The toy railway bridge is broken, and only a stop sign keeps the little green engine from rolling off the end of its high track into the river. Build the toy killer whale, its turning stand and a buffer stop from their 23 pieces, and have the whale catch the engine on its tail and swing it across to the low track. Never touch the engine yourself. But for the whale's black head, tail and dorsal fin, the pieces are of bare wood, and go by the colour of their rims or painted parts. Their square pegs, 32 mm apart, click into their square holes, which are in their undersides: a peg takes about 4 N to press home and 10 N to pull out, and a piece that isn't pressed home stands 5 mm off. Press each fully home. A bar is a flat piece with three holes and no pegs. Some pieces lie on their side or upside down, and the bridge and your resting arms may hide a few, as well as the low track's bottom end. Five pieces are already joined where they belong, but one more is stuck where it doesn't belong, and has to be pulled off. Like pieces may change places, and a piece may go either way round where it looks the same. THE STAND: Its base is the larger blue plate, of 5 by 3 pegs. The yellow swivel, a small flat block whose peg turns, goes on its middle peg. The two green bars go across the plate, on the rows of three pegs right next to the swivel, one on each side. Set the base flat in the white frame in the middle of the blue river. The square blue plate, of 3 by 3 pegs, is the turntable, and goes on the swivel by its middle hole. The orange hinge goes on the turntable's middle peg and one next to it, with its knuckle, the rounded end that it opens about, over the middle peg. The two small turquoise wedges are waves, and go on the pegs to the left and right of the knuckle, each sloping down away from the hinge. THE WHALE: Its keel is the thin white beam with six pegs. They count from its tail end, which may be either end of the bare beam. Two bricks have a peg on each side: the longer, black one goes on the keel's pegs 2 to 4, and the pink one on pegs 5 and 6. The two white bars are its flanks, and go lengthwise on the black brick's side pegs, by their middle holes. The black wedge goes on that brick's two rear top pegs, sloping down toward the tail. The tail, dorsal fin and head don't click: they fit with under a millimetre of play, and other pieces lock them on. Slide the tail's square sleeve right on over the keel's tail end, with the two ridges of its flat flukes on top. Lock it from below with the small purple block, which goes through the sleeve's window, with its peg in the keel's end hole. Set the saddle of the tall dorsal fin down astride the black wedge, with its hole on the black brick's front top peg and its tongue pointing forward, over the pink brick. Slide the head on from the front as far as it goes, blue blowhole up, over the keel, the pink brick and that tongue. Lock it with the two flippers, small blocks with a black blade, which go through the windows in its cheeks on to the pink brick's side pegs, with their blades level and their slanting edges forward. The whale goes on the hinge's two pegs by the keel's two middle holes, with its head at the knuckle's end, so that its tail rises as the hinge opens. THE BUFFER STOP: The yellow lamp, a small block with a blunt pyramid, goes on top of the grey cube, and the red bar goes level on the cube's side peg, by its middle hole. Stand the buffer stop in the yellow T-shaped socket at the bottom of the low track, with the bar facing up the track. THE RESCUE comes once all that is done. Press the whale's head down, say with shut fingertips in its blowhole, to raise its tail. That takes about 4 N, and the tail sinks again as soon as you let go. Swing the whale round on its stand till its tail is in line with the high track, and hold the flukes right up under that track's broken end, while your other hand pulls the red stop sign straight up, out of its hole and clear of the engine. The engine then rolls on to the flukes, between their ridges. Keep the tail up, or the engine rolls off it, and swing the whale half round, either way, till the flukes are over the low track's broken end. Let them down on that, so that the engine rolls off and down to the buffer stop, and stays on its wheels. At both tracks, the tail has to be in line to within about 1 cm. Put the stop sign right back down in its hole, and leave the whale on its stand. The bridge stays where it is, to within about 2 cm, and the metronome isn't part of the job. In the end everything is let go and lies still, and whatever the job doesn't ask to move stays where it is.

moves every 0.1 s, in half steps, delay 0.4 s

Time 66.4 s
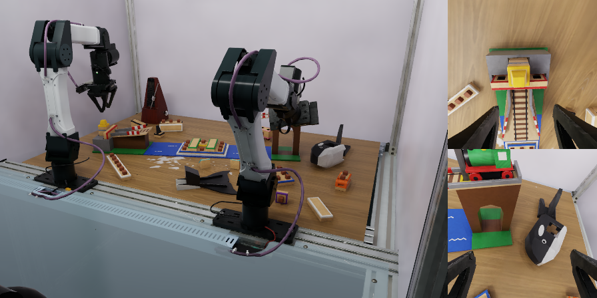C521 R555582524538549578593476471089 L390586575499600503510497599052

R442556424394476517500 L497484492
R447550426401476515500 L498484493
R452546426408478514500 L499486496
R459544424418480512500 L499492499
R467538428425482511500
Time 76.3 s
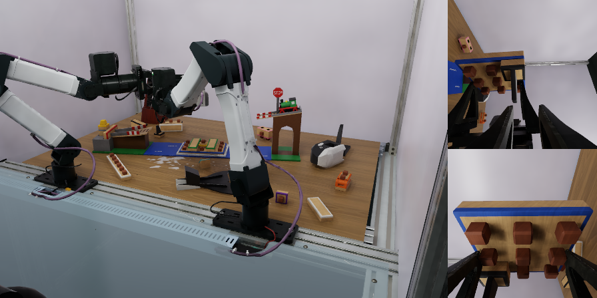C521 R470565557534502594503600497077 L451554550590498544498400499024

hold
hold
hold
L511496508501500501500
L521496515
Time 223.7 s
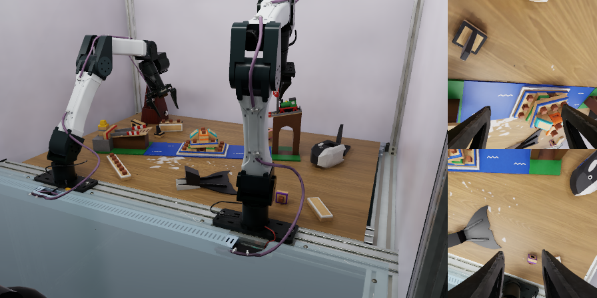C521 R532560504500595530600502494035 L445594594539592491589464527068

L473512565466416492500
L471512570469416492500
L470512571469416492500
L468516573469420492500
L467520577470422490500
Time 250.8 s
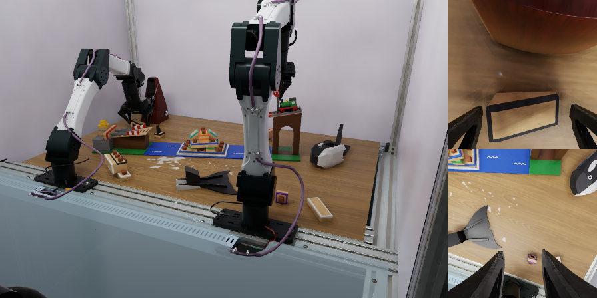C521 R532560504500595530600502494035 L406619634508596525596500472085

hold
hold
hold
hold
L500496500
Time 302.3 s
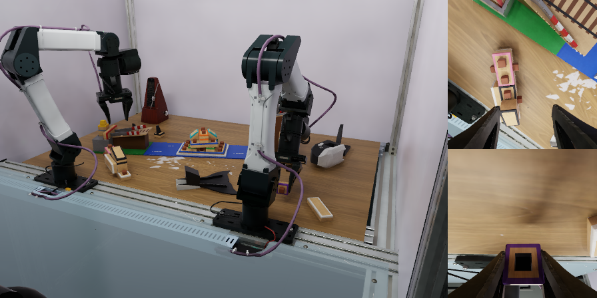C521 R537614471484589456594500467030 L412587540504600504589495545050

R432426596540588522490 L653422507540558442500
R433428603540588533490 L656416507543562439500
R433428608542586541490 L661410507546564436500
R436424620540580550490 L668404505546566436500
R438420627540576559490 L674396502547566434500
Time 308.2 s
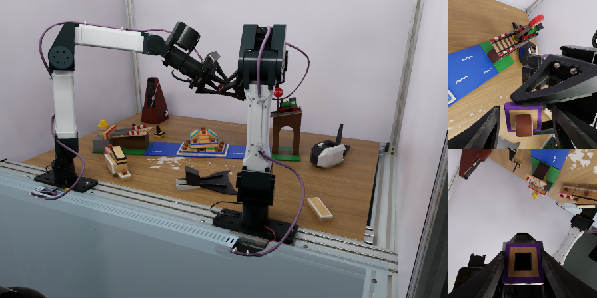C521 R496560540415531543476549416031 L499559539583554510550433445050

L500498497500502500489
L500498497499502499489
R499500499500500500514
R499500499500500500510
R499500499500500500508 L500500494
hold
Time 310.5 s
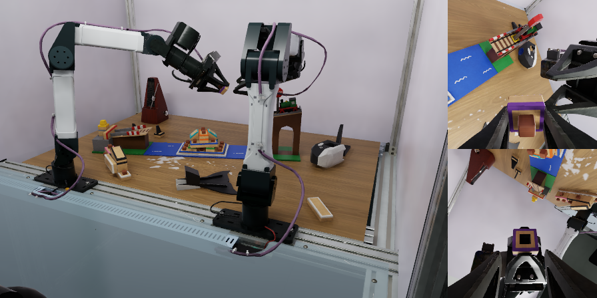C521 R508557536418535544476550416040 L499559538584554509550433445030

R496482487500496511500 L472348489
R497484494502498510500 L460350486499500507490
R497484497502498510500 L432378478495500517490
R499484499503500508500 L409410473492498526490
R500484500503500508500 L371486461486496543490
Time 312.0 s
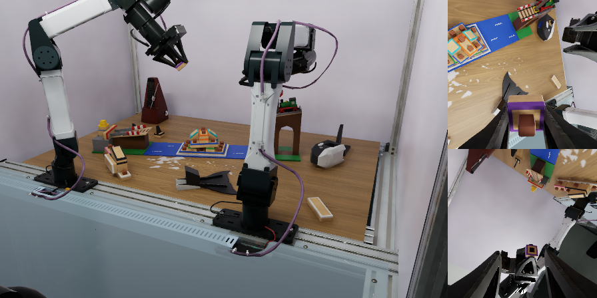C521 R511549530415531542477550417040 L468543528563578505570447452030

L482684507498492559490
L483674509499494552490
L483666509502496547490
L483650509502496538490
L485636507503496531490
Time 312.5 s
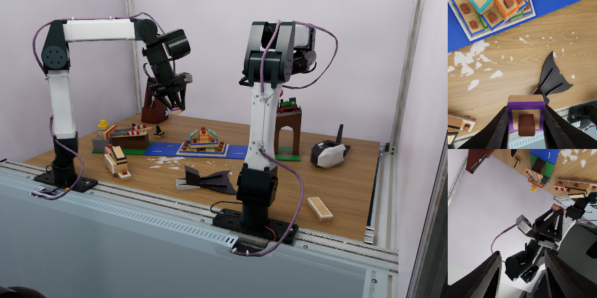C521 R511549530415531542477550417040 L463577527529596501587474457030

L487614507505496521490
L490600507506498514490
L490578507504498510490
L492564506503498508490
L490542504503498508490
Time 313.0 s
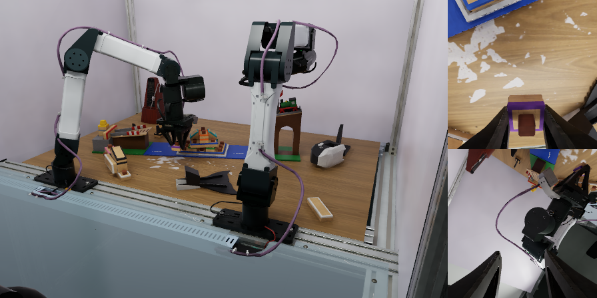C521 R511549530415531542477550417040 L462607527505600499591495459030

L487526504503498508490
L482518502503498511490
L479514502502498513490
L475514500502498516490
L472514500502498516490
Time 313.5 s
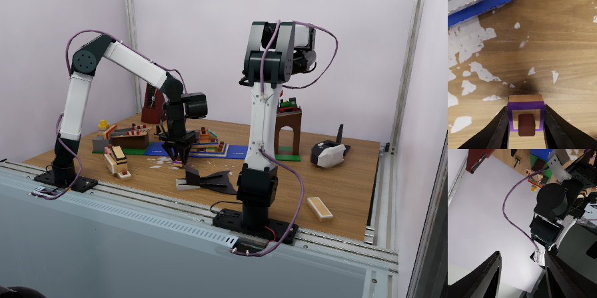C521 R511549530415531542477550417040 L463619527505600500591495459030

L473514499500498514490
L477510497499500513490
L480506497499500510490
L487502499499500507490
L494498500
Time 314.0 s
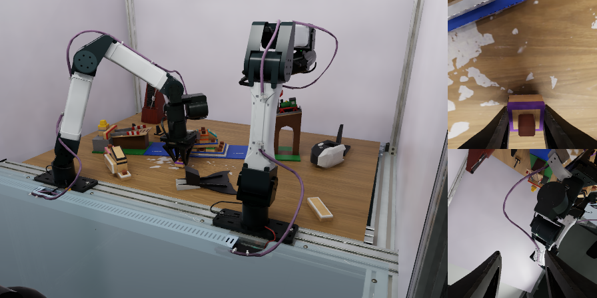C521 R511549530415531542477550417040 L463620528505600502591496459030

L500498500
hold
L506498500
L506498500
L506498500
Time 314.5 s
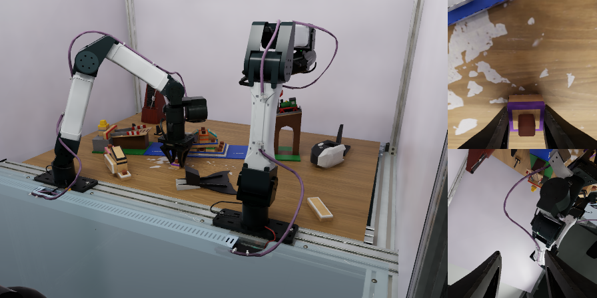C521 R511549530415531542477550417040 L460621528500600501591501459030

L506498500
L506498500
L506498500
L506498500
L503498500
L500500500500500500490
L500500500500500500523
L500500500500500500523
L500500500500500500519
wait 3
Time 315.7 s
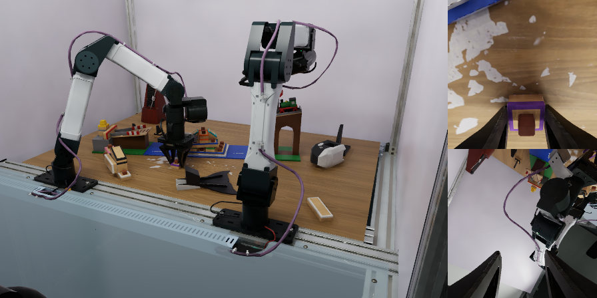C521 R511549530415531542477550417040 L460621528499600501591501459042

L500476500
L500454500
L496420501500496500500
L490394504500494500500
L473370513500480500500
L458350523500468497500
L416358532499450499500
L375376543497434500500
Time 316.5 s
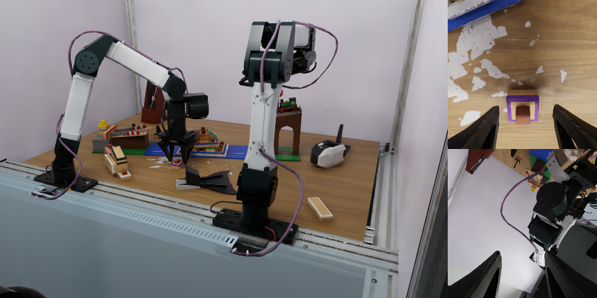C521 R511549530415531542477550417040 L461617528499600501592501460052

L331422539496422504500
L311460531493418504500
L304500518492418506500
L312518515492420503500
L336526513494430500500
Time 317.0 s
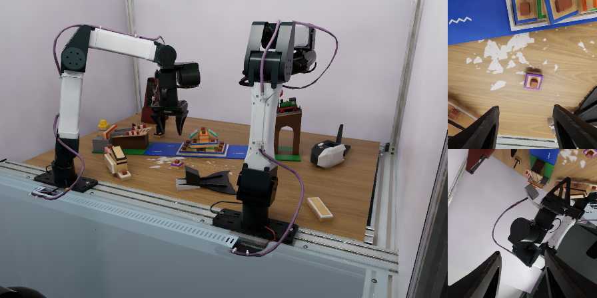C521 R511549530415531542477550417040 L456595533503600502597498477052

L352528512497440497500
L383536509497456497500
L404544507499468496500
L441552504499486496500
L470556505
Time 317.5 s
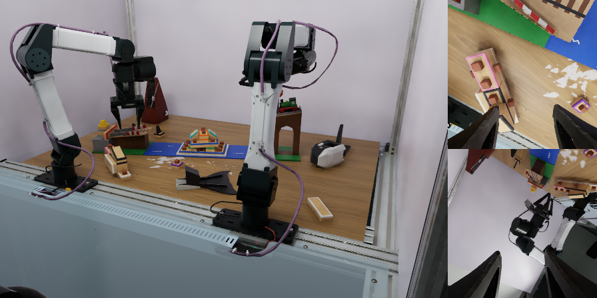C521 R511549530415531542477550417040 L417592541500600501594500534052

L496540504503504494500
L503524506504506493500
L506510506504504493500
L503506503503504494500
L500506497
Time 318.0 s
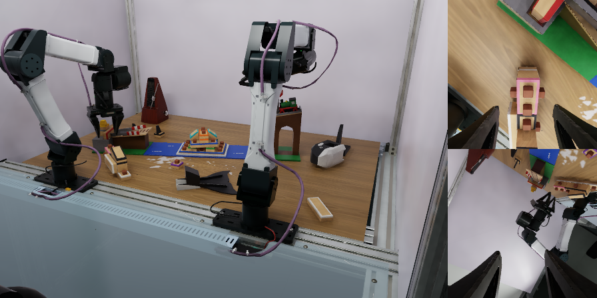C521 R511549530415531542477550417040 L401600542498600499585503553052

L499506496
L499506496
hold
hold
hold
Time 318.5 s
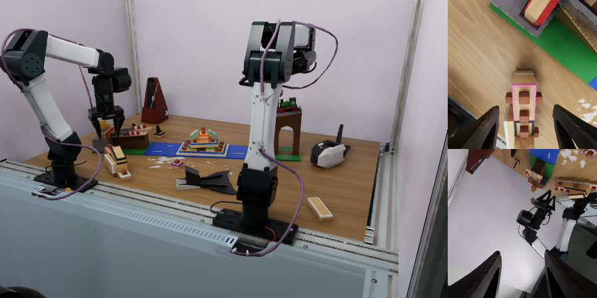C521 R511549530415531542477550417040 L401602543499600500586501551052

hold
hold
hold
L501516499
L503534500500502500500
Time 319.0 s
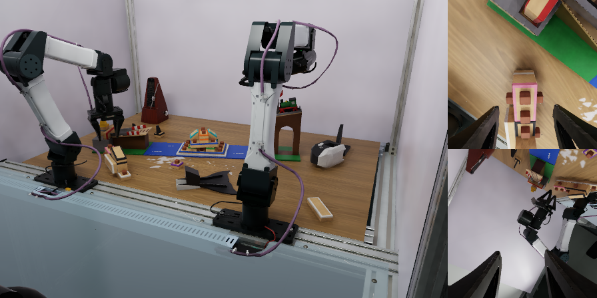C521 R511549530415531542477550417040 L401603542501600500586499551052

L503548500
L506550503
L509540508
L510534510
L510530510
L509528508
L506526506
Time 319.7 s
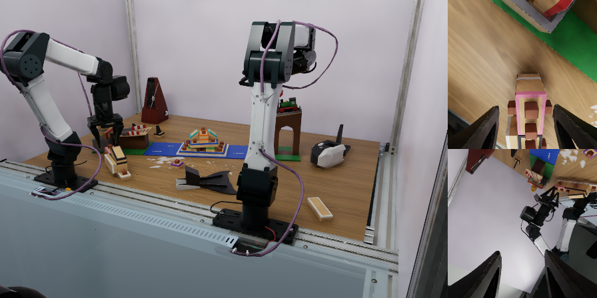C521 R511549530415531542477550417040 L401609541500600500586500550052

L507520504
L506520503
L506520503
L504522501
L503516500
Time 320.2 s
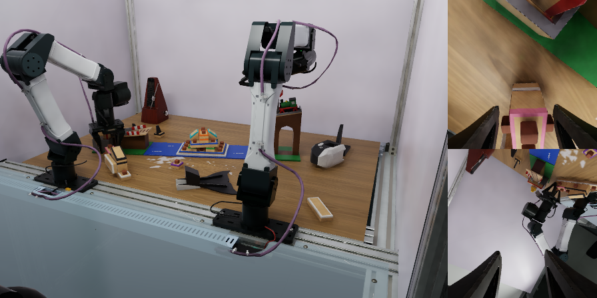C521 R511549530415531542477550417040 L401614542501600501586499550052

L504510501
L504506501
L503506500
L503506497
L503506497
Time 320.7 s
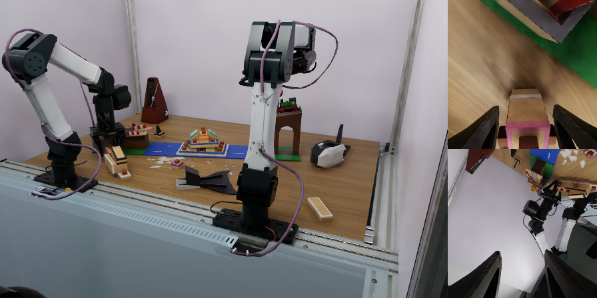C521 R511549530415531542477550417040 L401617542501600501586498550052

L503504497
hold
hold
hold
hold
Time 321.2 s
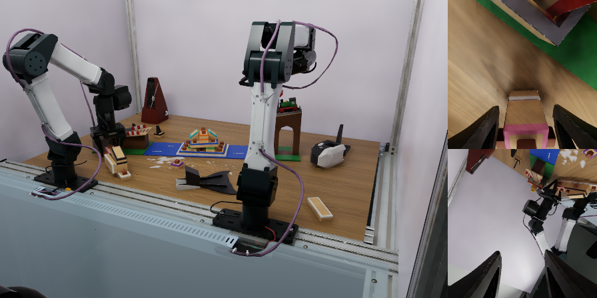C521 R511549530415531542477550417040 L402617543501600501586498550052

L501500499499500501466
L501500499499500501466
L501500499500500500478
L500498500500500500488
L500498500500500500488
L500498500500500500488
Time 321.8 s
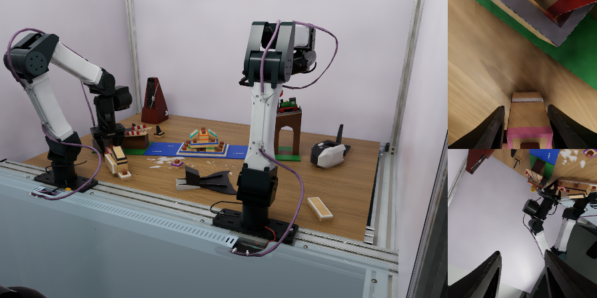C521 R511549530415531542477550417040 L402618543501600501586499550036

R511514483503500497513 L500480500
R522526466504500493513 L500464500
R539548440515500476509 L501436501
R547566420524498459500 L500410503
R548574405535492436500 L499390501
R548568396544484417500 L494384494
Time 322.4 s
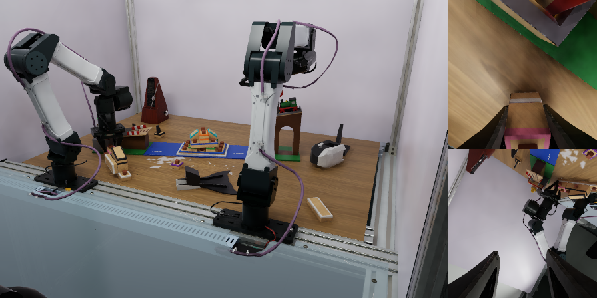C521 R512550529415531543477551417048 L402618542500600500587499550031

R548568399546476408500 L489396486
R551572405543470402500 L487408482494500503490
R554578410534462399500 L486440480494500503490
R557580413528456399500 L487462482
R560580416521448398500 L488480483
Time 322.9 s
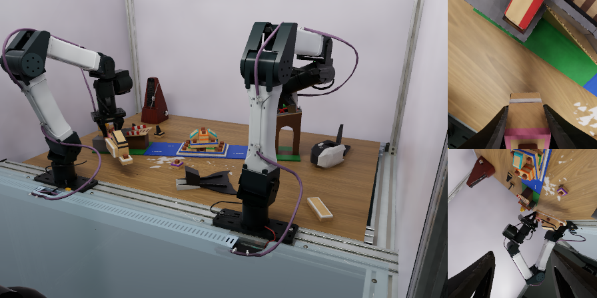C521 R523561516426546550490566425052 L403603545502600503587497549031

R561580414516444398500 L491484489
R564580414507438401500 L494484494
R565580413500432402500 L496484496
R571580410490426410500 L497484497
R572582406482422413500 L499486499
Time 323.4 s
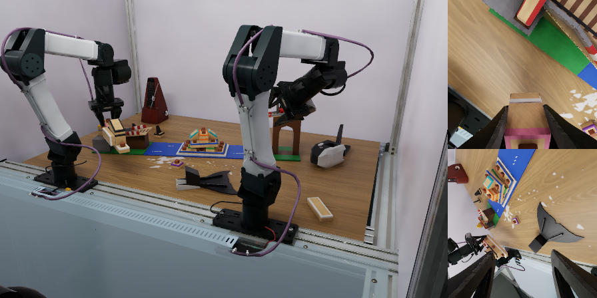C521 R533573499449571548540570441052 L402595543500600500587500549031

R578584400474418421500 L500492500
R581586394468416427500
R582586393465418438500
R582588393463420447500
R574584407466430458500
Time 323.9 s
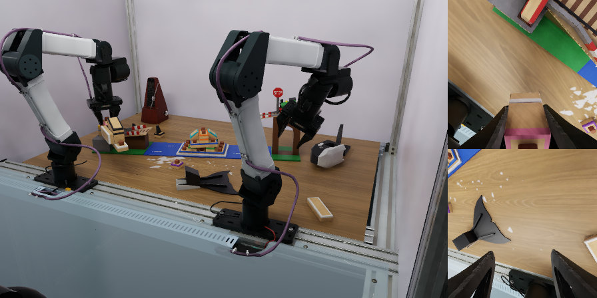C521 R542584485472589535582542461052 L402593542501600501587499549031

R566584421468438466500
R550578448477456478500
R536574468486470483500
R527548484493482487500
R520528491496488490500
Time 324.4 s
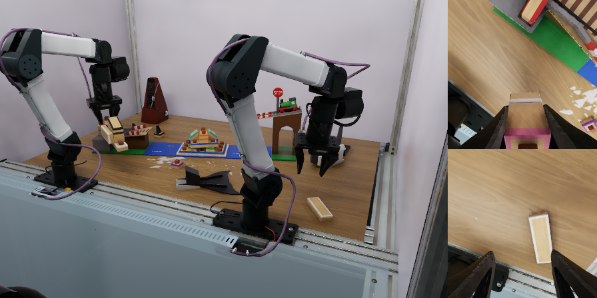C521 R554601465492599509600508499052 L402593542501600501587499549031

R514514494497492492500
R508512494496496493500
R504510493496496496500
R501510490494498497500
R500510492
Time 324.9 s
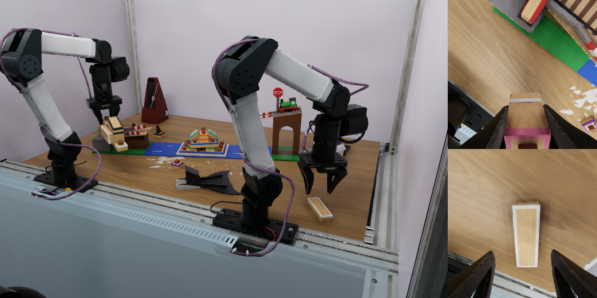C521 R559610460498600502599502513052 L402593542501600501587499549031

R500506494
R500504497
hold
hold
hold
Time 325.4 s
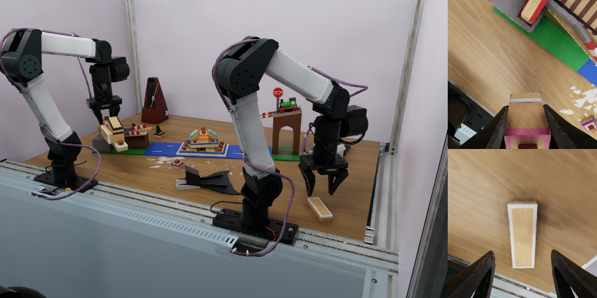C521 R560612460499600501599501514052 L402593542501600501587499549031

hold
R499510499
R499522496
R500532494
R503534497
R507526501
R509520503
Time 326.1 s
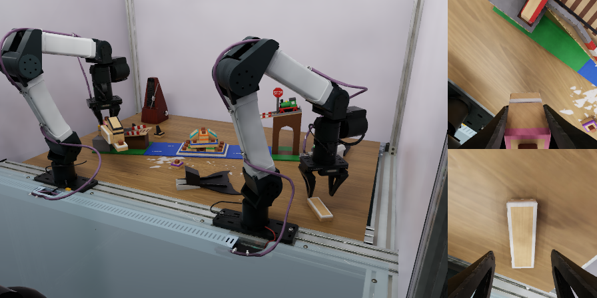C521 R560612459500600500599500514052 L402593542501600501587499549031

R509518503
R507518501
R506516503
R506514503
R506514503
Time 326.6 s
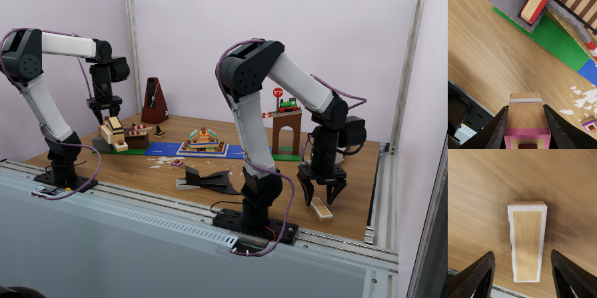C521 R559618458499600500599501514052 L402593542501600501587499549031

R504512501
R504508501
R504502501
hold
hold
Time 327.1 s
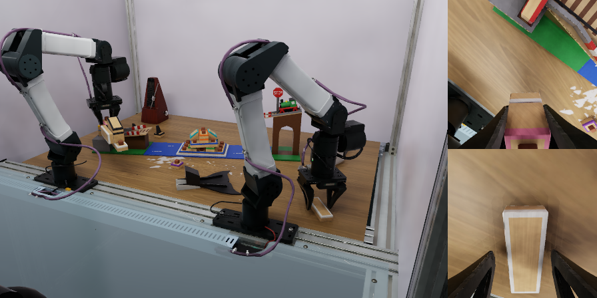C521 R559621459499600500599501515052 L402593542501600501587499549031

hold
R500500500500500500465
R500500500500498500465
R500500500500500500477
R500500500500500500489
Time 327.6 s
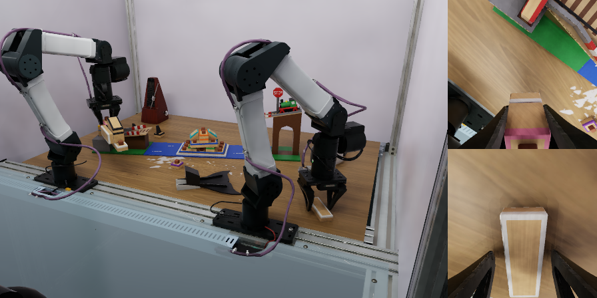C521 R560622459500600500599500515052 L402593542501600501587499549031

R500500500500500500489
R500500500500500500489
R500482500 L523496503500500497490
R500464500 L545490505501502496490
R496438504 L582482510504510484490
R493414510 L612470520508514472490
R474400533504504499490 L633460527512520456490
R445402550506510503490 L643458528513526446490
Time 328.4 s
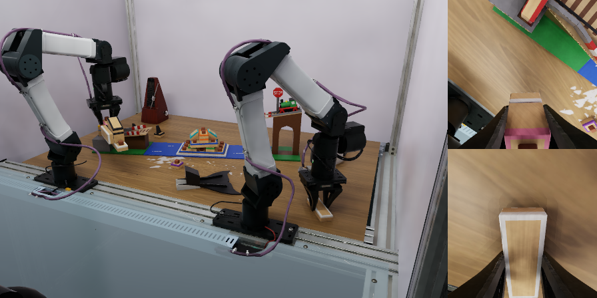C521 R559622459500600500599500515030 L402594542500600500587500549031

R412410570510518510490 L647458526513532438490
R392414582511528514490 L650456526515536433490
R381412593516538518490 L657452528517544425490
R378410599517546520490 L664446529520550419490
R378408599520554522490 L673442529522554412490
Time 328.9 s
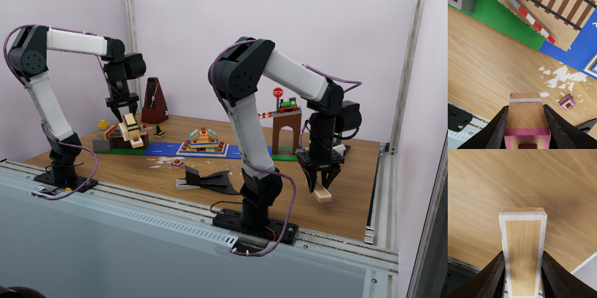C521 R557609464502600502599497517031 L421591543516599501592485535031

R378408599520558522490 L679440526523558408490
R380408600522562524490 L681442520523562405490
R381408602520562525490 L683440516521564404490
R384412602517562525490 L685436513523564402490
R387412605517560525490 L690428512524562401490
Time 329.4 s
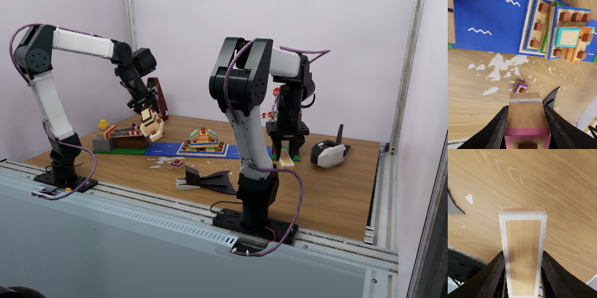C521 R536594483497599510600503508031 L445587547551586498586449511031

R390412605517556522490 L683420508526558405490
R397412603517552520490 L675408506526552408490
R406422599516546515490 L656398507526542416490
R418432593514542511490 L634396505523534428490
R436462580511534508490 L606404503518524445490
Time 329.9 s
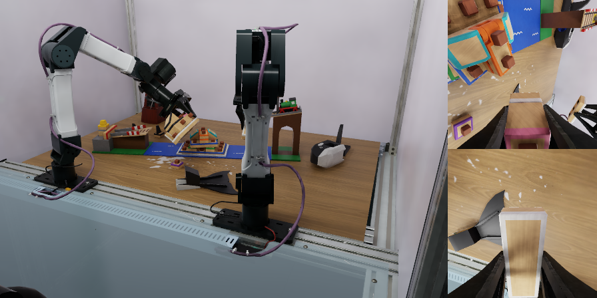C521 R514580502490597522598513485031 L475590549579558479556418486031

R449486570509526506490 L585414502514518457490
R470508551509520503490 L555424501509512467490
R481516545511514503490 L533434501508508474490
R488502536514510503490 L518442501507506479490
R493496524513508501490 L514444503505506480490
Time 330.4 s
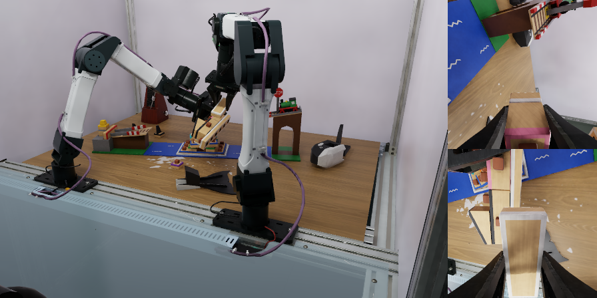C521 R497570519488595529593521470031 L499587550588535466526408472031

R495492517510506501490 L514446503505504480490
R495492514510504501490 L514446503505504480490
R493492513508502500490 L511450503507504482490
R494492511507502501490 L509462503505504486490
R494490509507502501490 L504476501504502493490
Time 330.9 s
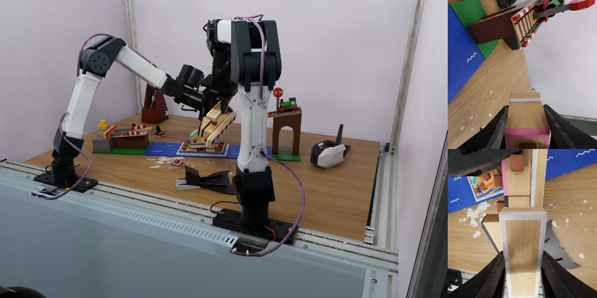C521 R493574524489595529590521463031 L504584550589530464519407470031

R496492507506502500490 L500490500
R499494504
R499494501
R500496500
R501496499
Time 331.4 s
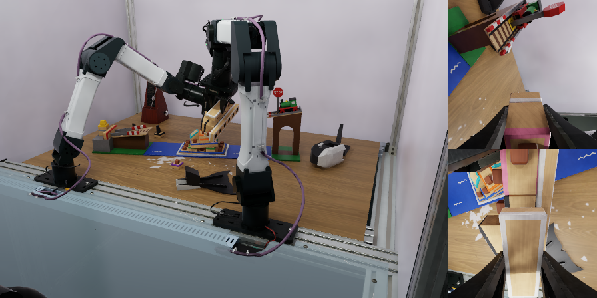C521 R493574525490594531590522463031 L506578550590523463510406467031

R501496499
R501496499
R501496499
R501496499
R501496499
R501496499
R501496499
R501496499
hold
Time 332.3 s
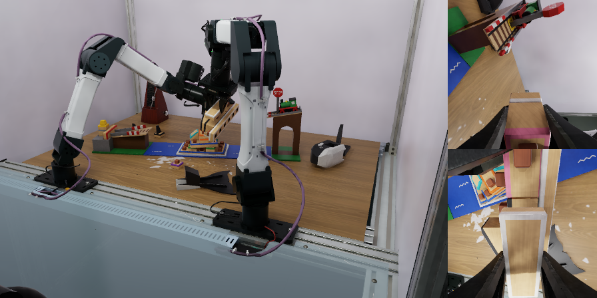C521 R493574526490594533590523462031 L506578550590523462510406467031

hold
R500500500
R499504501
R500506503
R499510504
R500512506499500501490
R499514507
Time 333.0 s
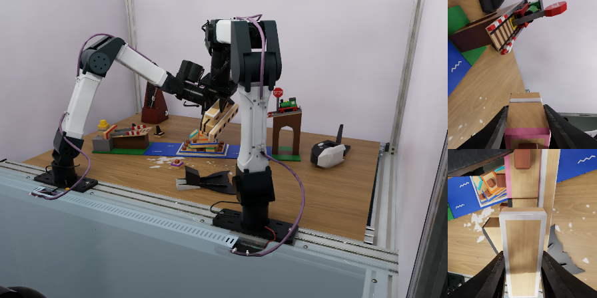C521 R493573526490594533590523462031 L506578550590524463511406468031

R499518507
R497520509
R497520506
R497518506
R499518504
R497518503
R497518503
R497514503
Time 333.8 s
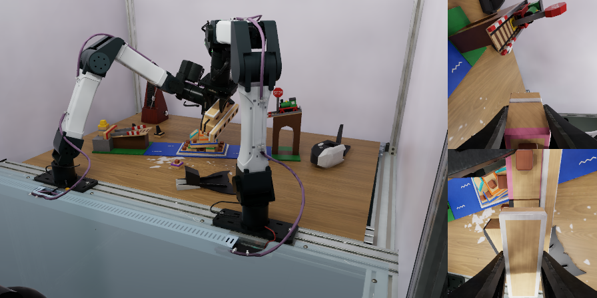C521 R493573526490594534590523463031 L506578550590524463511406467031

R497510503
R497510503
R499510501
R499510501
R500506500
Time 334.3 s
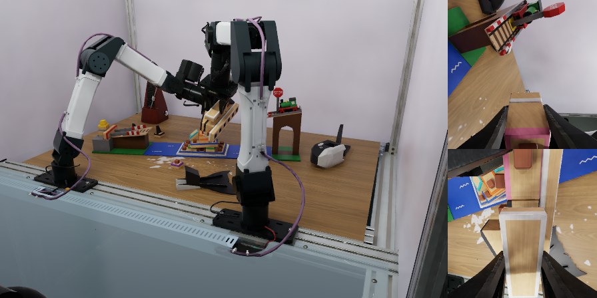C521 R492574527490594534590523463031 L506578550590524463511406467031

hold
hold
hold
hold
R503498500
